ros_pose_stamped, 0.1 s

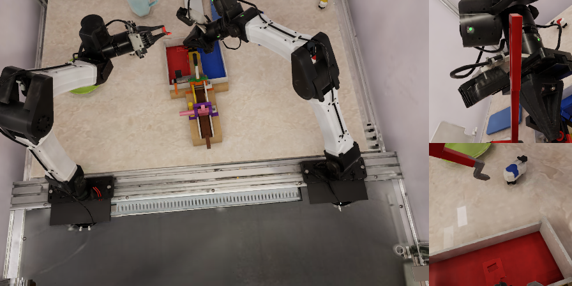R 435 36 108, 7 84 -53, 96 -19 -18, 0. L 417 104 197, 35 -93 -7, -70 -21 -68, 17. Camera -143 -11 912, 28 -2 -96, -8 -100 0
right_pose: {position: {x: 0.4349, y: 0.0355, z: 0.1080}, orientation: {x: -0.704, y: -0.520, z: -0.318, w: 0.363}}
right_gripper: {position: 0.0000}
left_pose: {position: {x: 0.4168, y: 0.1044, z: 0.1972}, orientation: {x: 0.405, y: -0.611, z: 0.662, w: 0.155}}
left_gripper: {position: 0.0172}

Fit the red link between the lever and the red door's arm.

right_pose: {position: {x: 0.4348, y: 0.0355, z: 0.1081}, orientation: {x: -0.704, y: -0.520, z: -0.318, w: 0.363}}
left_pose: {position: {x: 0.4042, y: 0.0913, z: 0.1879}, orientation: {x: 0.456, y: -0.577, z: 0.623, w: 0.267}}
left_gripper: {position: 0.0028}
